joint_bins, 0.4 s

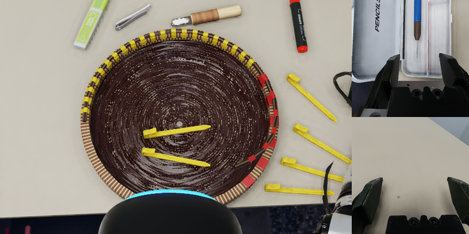R joints -34 -25 -15 62 7 -18 0, 406 -358 30, 93 -34 -16, -31 -93 18, 83. L joints 28 52 47 -25 -30 62 -28, 190 389 74, 65 21 -73, 2 -97 -26, 50. Camera -2 0 864, 36 1 -93, 1 -100 -1

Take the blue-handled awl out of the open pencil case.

128 128 128 128 128 128 128 255 101 154 95 149 130 150 141 33
